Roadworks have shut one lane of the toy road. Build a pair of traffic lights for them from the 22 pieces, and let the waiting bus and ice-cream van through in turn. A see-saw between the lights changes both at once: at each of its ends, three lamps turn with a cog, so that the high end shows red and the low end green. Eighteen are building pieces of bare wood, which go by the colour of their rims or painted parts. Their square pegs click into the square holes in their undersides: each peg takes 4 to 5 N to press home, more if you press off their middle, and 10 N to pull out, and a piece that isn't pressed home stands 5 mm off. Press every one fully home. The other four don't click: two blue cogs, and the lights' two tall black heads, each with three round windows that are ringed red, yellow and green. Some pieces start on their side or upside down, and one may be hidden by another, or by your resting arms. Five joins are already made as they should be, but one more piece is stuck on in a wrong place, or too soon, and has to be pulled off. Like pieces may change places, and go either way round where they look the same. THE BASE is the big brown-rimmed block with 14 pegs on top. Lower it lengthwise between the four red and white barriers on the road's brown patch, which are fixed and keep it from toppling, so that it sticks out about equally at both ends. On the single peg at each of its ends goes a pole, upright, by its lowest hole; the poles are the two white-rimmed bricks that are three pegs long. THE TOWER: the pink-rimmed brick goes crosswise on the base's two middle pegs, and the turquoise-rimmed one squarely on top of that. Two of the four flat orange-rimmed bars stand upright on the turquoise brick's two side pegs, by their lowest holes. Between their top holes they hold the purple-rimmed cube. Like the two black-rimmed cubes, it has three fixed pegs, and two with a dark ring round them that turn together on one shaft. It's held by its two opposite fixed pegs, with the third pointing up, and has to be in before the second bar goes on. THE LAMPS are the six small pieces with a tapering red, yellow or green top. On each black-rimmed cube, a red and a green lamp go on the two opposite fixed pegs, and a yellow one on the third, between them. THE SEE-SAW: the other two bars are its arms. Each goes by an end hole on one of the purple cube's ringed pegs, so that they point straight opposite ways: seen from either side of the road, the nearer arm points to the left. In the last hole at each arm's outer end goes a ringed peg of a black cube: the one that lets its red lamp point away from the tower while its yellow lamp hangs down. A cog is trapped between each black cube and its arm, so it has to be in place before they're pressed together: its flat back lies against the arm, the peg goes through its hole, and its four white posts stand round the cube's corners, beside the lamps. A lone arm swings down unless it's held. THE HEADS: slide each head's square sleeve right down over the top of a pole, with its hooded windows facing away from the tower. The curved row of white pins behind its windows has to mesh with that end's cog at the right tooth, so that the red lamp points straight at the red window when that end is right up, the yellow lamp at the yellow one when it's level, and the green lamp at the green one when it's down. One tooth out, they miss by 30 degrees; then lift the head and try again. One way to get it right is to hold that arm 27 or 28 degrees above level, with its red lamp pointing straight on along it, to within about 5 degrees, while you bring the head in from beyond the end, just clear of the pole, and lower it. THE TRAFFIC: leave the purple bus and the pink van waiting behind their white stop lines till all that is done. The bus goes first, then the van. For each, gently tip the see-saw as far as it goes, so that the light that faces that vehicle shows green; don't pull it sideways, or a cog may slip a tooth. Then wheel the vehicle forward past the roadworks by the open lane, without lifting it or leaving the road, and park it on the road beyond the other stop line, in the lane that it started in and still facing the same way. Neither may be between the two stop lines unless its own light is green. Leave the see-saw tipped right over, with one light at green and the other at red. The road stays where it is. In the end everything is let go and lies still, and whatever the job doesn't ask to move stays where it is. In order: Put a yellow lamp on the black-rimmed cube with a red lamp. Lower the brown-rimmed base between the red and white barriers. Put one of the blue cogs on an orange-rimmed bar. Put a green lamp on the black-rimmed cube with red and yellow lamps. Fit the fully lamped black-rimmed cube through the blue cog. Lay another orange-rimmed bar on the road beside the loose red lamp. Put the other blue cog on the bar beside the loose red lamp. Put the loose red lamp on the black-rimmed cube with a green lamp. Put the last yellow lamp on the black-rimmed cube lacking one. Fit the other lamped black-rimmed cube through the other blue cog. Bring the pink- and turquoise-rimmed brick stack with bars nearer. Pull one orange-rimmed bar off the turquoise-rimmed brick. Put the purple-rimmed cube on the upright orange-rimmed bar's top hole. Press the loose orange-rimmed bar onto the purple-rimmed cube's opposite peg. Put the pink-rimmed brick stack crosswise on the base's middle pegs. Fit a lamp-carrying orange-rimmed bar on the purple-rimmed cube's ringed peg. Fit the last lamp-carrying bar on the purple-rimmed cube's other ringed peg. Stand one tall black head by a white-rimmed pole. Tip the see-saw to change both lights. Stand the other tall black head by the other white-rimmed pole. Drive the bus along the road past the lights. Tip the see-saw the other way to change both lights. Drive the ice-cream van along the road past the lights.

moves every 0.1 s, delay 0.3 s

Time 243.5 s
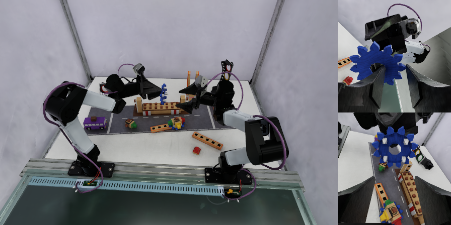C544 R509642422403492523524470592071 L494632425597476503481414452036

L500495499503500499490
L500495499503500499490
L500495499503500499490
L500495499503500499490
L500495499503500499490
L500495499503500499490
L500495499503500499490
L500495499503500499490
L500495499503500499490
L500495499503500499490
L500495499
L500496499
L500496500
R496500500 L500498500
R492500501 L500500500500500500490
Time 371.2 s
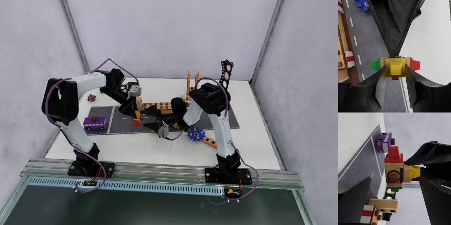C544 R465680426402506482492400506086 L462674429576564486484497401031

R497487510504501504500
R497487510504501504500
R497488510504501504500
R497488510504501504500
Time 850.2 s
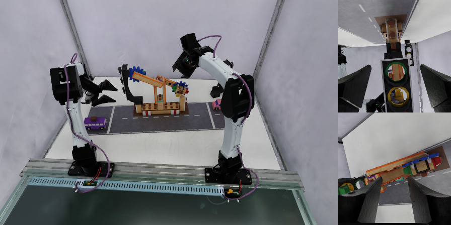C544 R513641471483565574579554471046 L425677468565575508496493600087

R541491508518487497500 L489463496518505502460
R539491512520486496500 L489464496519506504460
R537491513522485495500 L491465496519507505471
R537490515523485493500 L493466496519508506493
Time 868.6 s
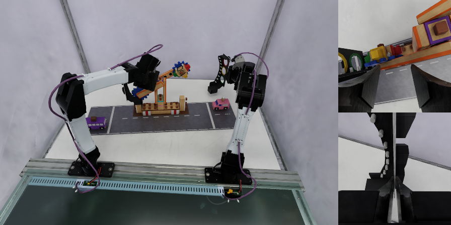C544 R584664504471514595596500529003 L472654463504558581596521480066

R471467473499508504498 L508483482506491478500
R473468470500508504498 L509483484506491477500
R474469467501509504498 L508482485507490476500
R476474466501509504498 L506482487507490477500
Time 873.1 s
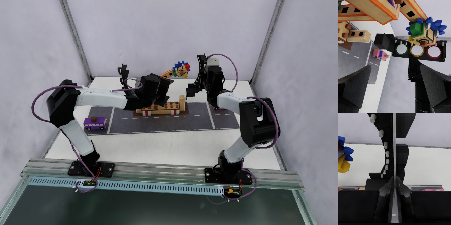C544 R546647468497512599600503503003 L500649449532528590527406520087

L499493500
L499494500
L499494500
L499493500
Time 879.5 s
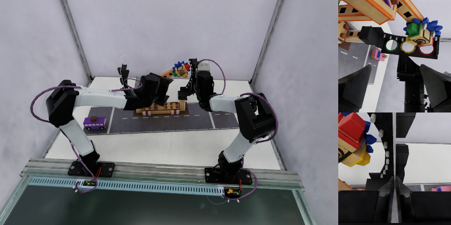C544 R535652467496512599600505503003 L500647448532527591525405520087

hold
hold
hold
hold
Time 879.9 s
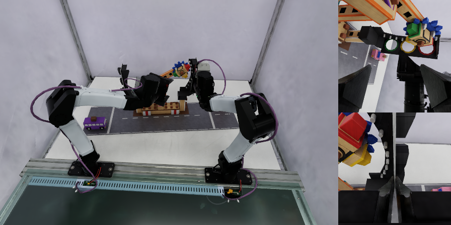C544 R535652467495511599600506504003 L500647448532527591525405520087

hold
R499500500
R499500500500500499498
R498499499500500498498
R497499499
R496498499500500496498
R497498500500501496498
R496498500500501495498
R494497499500501495498
R495496500500501495498
R495495500500502496498
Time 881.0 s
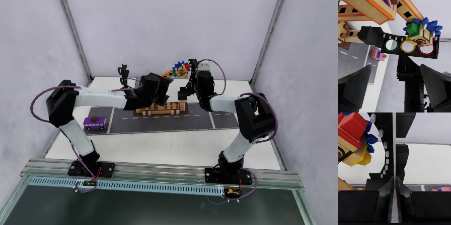C544 R535652467495512599600505505003 L500647448532527591525405520087

R496495500500502496498
R496496500500502496498
R497495501500501497498
R497495501
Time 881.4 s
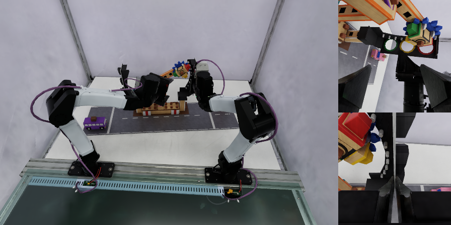C544 R534652467495512599600503505003 L500647448532527591525405519087

R497495501
R497495501
R497495501
R497495501
R497495501
R498495501
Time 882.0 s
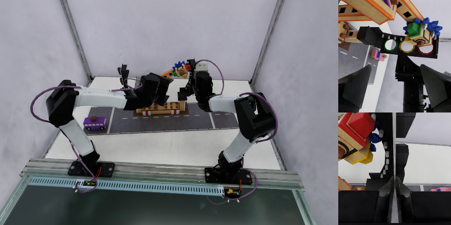C544 R534652467495512599600502505003 L500647448532527591525405519087

R500496501
R500496500
R500496500
R500496500
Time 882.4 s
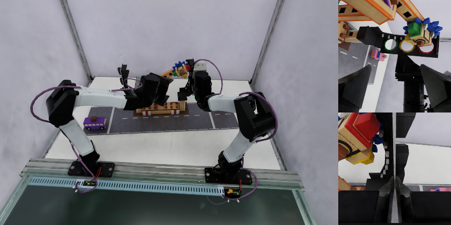C544 R533652467496512599600499504003 L500647448532527591525405519087

R500496500
R500496500
R500496501
R500497500
R501497500
R501497500
R501497500
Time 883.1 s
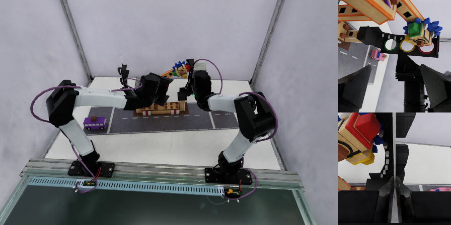C544 R533652467496512599600499504003 L500647448532527591525405519087

R501497500
R501497500
R501497500
R501498500
R501498500
hold
R501499500
R501501500
R502503500501499501498
R502505500
R502507500501499502498
R502509499501499503498
R503511499501499503498
R503513499501499503498
R503515500501499504498
R503517500500499504498
R503519500500499503498
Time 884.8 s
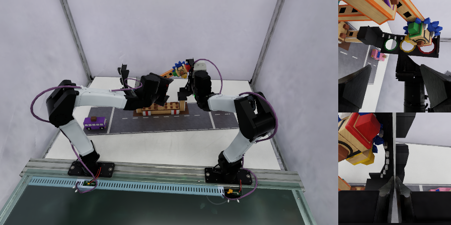C544 R533652467496512599600499504003 L500647448532527591525405519087

R502519500499499503498
R502520500499499503498
R502519499499498503498
R502519499499498503498
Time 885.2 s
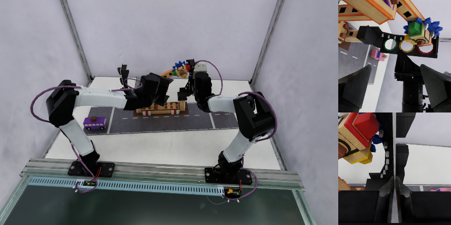C544 R533653467496511599600500504003 L500647448532527591525405519087

R502519499498498503498
R502517499498499502498
R502515498
R502514498
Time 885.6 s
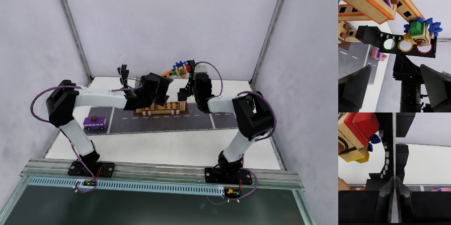C544 R533654467496510599600501504003 L500647448532527591525405519087

R502514498
R502515498
R502514498
R502514498
R502515498
R502515498
R502514498
R502514498
R502515498
R502514498
R502515498
R502515498
R502514498
R502514498
R502514498
R502515498
R502514498
R501513498
R501510499
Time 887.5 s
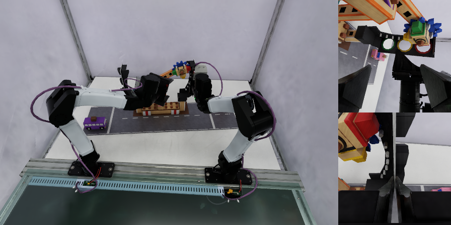C544 R533655468496510599600501504003 L500647448532527591525405519087

R501510499
R501510499
R501510499
R501510499
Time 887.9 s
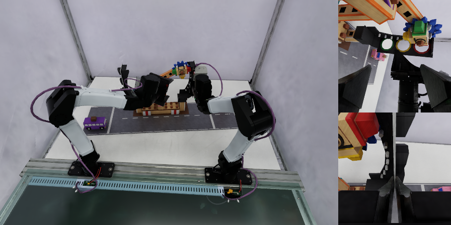C544 R534656467496511599600501504003 L500647448532527591525405519087

R501511499
R501511499
R501510499500500501498
R500510500
R500510500
R500511500
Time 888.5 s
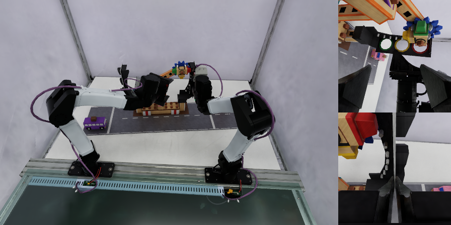C544 R534657468496511599600502504003 L500647448532527591525405519087

R500511499
R500511499
R500511499
R500511499
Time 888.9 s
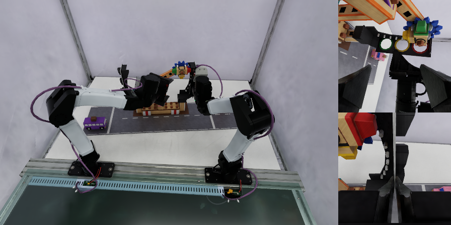C544 R534657468496509599600503504003 L500647448532527591525405519087

R500511499
R500511499
R500511499
R500510499
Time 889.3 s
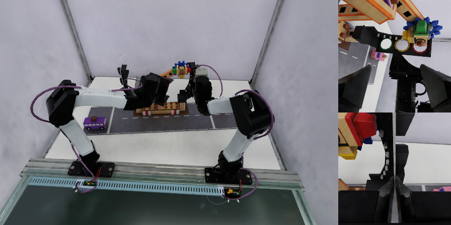C544 R534657468496509600600503504003 L500647448532527591525405519087

R499510499
R499510499497500499498
R499510499497500499498
R500505499498500500498
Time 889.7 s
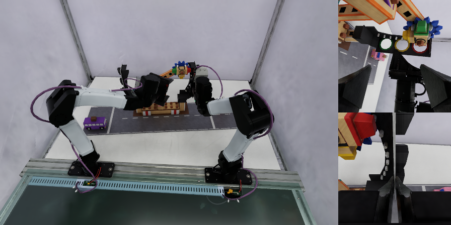C544 R534657468496508600600503504003 L500647448532527591525405519087

R501500500500500500498
R501500500500500500532
R500501499500499500532
R500501499499500500527
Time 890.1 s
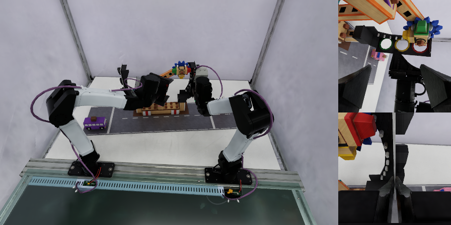C544 R534657468496507600600503504003 L500647448532527591525405519087

R501505499
R502507498497500498500
R502507498497500497500
R502507498497500497500
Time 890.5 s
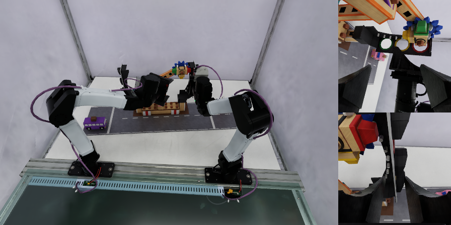C544 R533655468495505600600505504034 L500647448532527591525405519087

R503508498496500497500
R503508498496500497500
R503508498496501497500
R503508498496501497500
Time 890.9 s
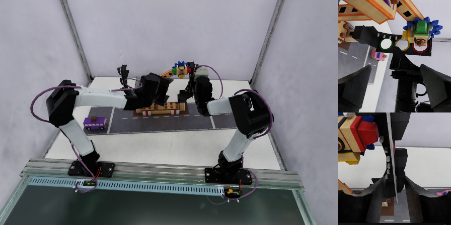C544 R533655468495504600600506504034 L500647448532527591525405519087

R504508498496501497500
R504508498496501497500
R504508498496501497500
R504508498496501497500
R504508498496501496500
R503508498496501496500
R503507498497501497500
R503506499497501497500
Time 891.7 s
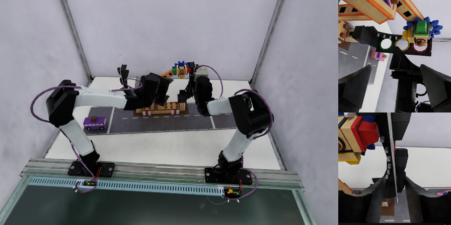C544 R533655468495504600600506505034 L500647448532527591525405519087

R503505499498501497500
R503505499498500497500
R503505499498500497500
R503505499498501497500
R502505498498501497500
R502505498498500497500
R502505498498500497500
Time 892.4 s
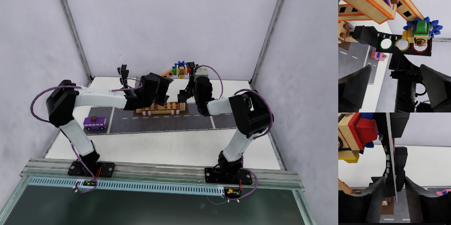C544 R533656468495505600600506505034 L500647448532527591525405519087

R501505498498500497500
R502505498498500497500
R502505498498500497500
R502505498498500497500
R502505498498500497500
R502505498498500497500
R501502495499500499500
R500499493500500500500
R500498486
R499496480
R499498475
R495500473
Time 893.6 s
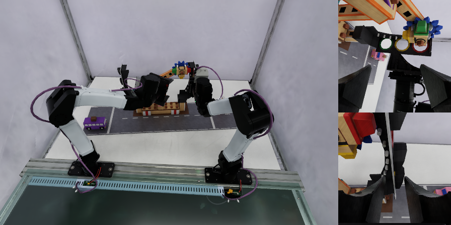C544 R534658467495507600600505504034 L500647448532527591525405519087

R493506474500499501467
R492510476500498500467
R491514482499496500478
R488515488500494499500
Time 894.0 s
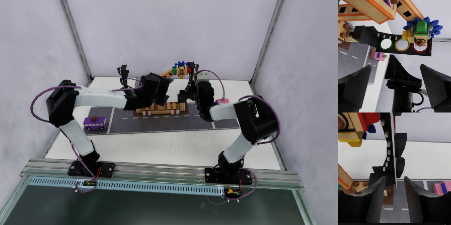C544 R534658461494506600600505506034 L500647448532527591525405519087

R484513497501493500500
R479514504501491500500
R475516512501491499500
R474515516502492499500
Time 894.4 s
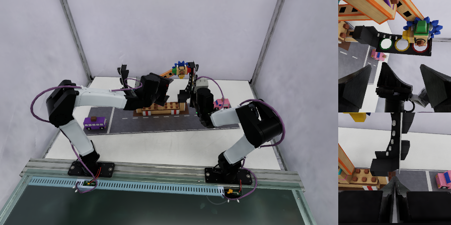C544 R532665455490510599599503510000 L500647448532527591525405519087

R476507522504494501500
R477496526506496503500
R480482523508497504500
R482476525509498505500
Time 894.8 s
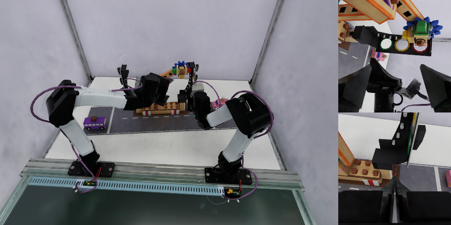C544 R528676457485517597599501516000 L500647448532527591525405519087

R485477524509498504500
R486483524507499503500
R488485521506499503500
R491484519506499503500
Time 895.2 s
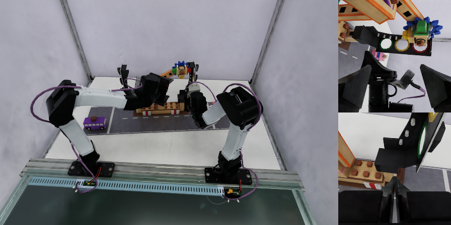C544 R524678462482516597598501518000 L500647448532527591525405519087

R492482519507499503500
R493482518506500503500
R492483518506500502500
R492483517506500502500
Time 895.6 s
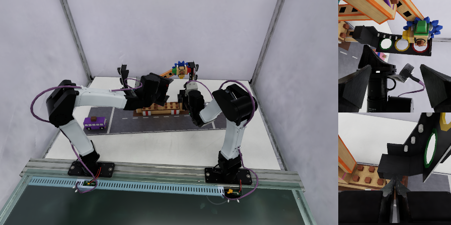C544 R522679465481516597598501519000 L500647448532527591525405519087

R493483517506500502500
R493484516505500503500
R494484514505500503500
R495485512504500502500
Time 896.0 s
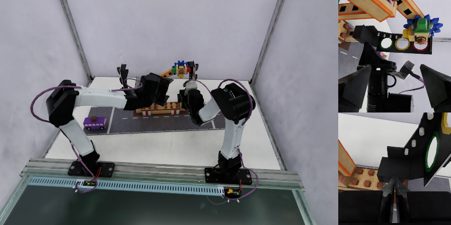C544 R521679467481515597598501519000 L500647448532527591525405519087

R495485512504499502500
R495485512504499503500
R494485512504499503500
R494485512504500502500
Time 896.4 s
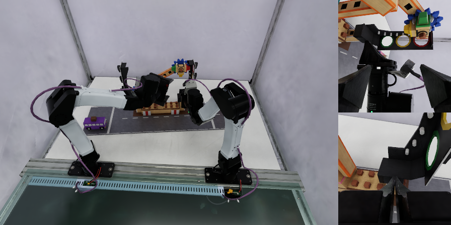C544 R521678469481514597598501519000 L500647448532527591525405519087

R494485512505500502500
R494484514505500503500
R494482515505500503500
R493481516506500503500
R492479517507500504500
R492478518507500504500
R491476520507500504500
R491475521508500504500
R490473521508500504500
R491473520508499505500
R491474518508499505500
R492476515507499504500
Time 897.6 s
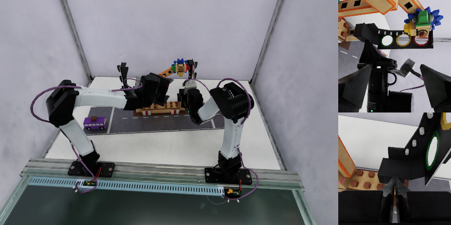C544 R521678469481514597598501519000 L500647448532527591525405519087

R493479514506499504500
R494481512506499504500
R495483510505499503500
R496485508504499503500
R496486507504499503500
R496486507504499503500
R496486508504499503500
R496486508504499503500
R496486507504499503500
R496486508504499503500
R496486508504499503500
R496486508504499503500
R496486507504499503500
R495484509504499503500
R495482510505499504500
R494480511506499504500
R494478512506499504500
R493476513507499505500
R492474514507499505500
R492475514507499505500
R493475514507499505500
R493477512506499504500
R494480511506499504500
R495482510505499503500
R496485508504499503500
R496486507504499503500
R496486508504499503500
R496486508504499503500
R496486507504499503500
R496486508504499503500
R496486508504499503500
R496486508504499503500
R496486507504499503500
R496486508504499503500
R497489506503499502500
R497491505502499502500
R498493504
R499496502501500501500
R499498501
R500500500500500500500
R500500499
R500501498
R500502497
R500502496
R500500496
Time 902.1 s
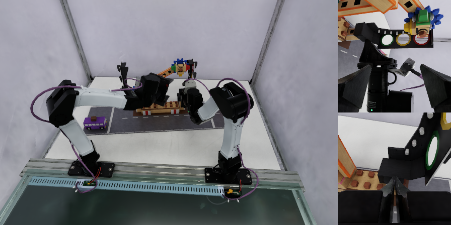C544 R520678470481514597598501519000 L500647448532527591525405519087

R499499496
R498497497
R498495497
R498494497503500502500
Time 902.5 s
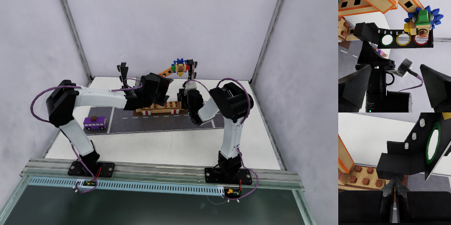C544 R521681468481516597598500519000 L500647448532527591525405519087

R498494496503500502500
R497493496503500502500
R497491496504500502500
R496489495504500502500
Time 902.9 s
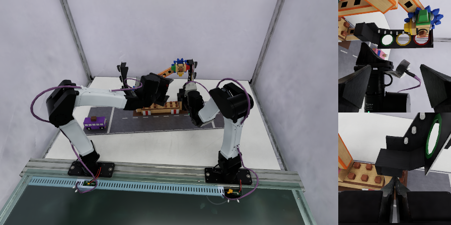C544 R522682467481517597598500519000 L500647448532527591525405519087

R496488494504500503500
R495486493505500503500
R495484493505500503500
R496484493505501503500
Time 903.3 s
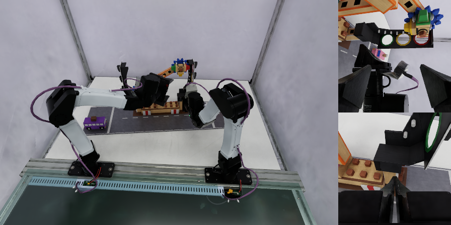C544 R522684466481518597598499519000 L500647448532527591525405519087

R497483493505501503500
R497484495505501503500
R497485497505502503500
R497486500505502503500
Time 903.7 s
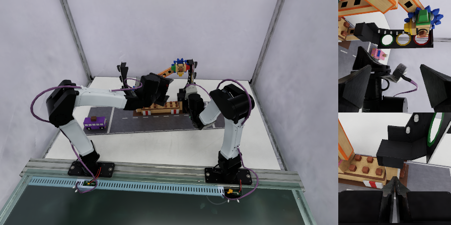C544 R522684463480519596598499520000 L500647448532527591525405519087

R497486500505502503500
R498487500504501503500
R498488500504501502500
R498488500504501502500
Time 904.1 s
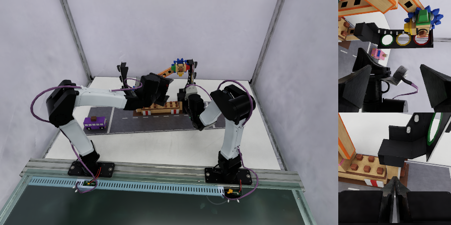C544 R522683462480518596598499520000 L500647448532527591525405519087

R498488500504501502500
R498488500504501502500
R498488500504501503500
R498487500504501503500
R498488500504501502500
R498489500503501502500
R498490500503501502500
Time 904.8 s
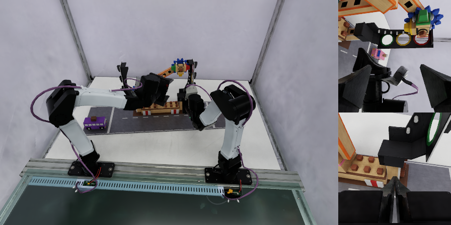C544 R522683462480517597598499520000 L500647448532527591525405519087

R498490500503501502500
R498491500503501502500
R498491500503501502500
R498491500503501502500
R498491500503501502500
R498491500502501502500
R498492500
R499493500
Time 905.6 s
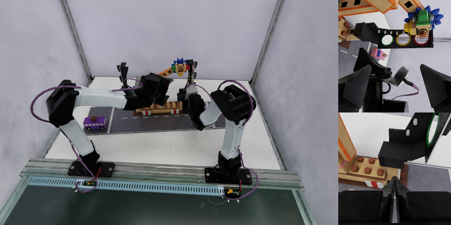C544 R522682462480516597598500520000 L500647448532527591525405519087

R499495500
R498496500
R498496500
R498491500
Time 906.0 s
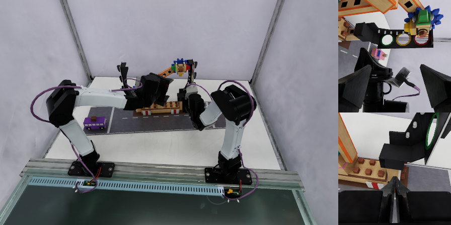C544 R522681462480515597598500520000 L500647448532527591525405519087

R499486500502501501500
R499481501
R498479501502500501500
R497482503
R496483505501500501500
R495484509
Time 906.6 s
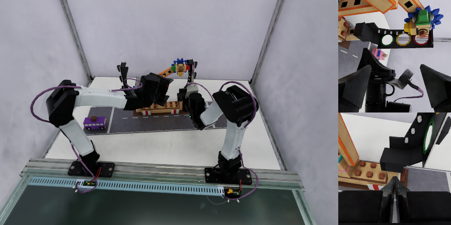C544 R522678462481513597598501520000 L500647448532527591525405519087

R494483512502499502500
R493484516502499502500
R493486518503499502500
R492490520502499502500
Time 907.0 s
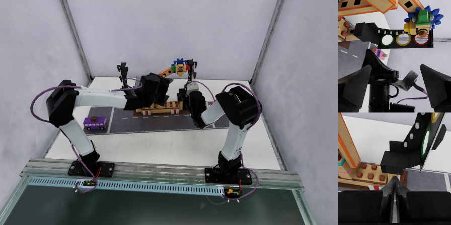C544 R522675462481513597598501520000 L500647448532527591525405519087

R492495521
R493497520
R495495517
R495495515502499502500
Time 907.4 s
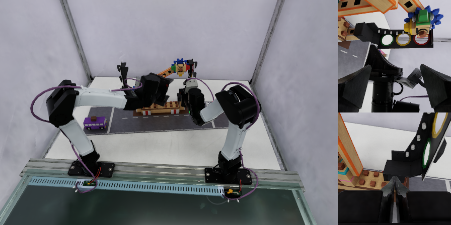C544 R520672465480510598598502520000 L500647448532527591525405519087

R495496515
R494496517
R494493518502499502500
R495490516503499502500
